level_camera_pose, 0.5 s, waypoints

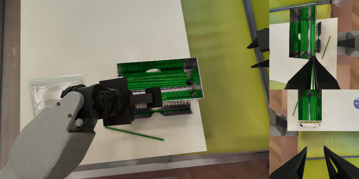R 337 590 261, -45 89 4, -10 -9 99, 48. L 18 629 146, 39 90 22, 11 19 -98, 4. Camera 844, 5 96 27, 100 -5 0
R584648315455589504490491599048 L505657286539590522511519402004

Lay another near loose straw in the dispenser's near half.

R584648315455589504490491599050 L521653298540589521512518402000
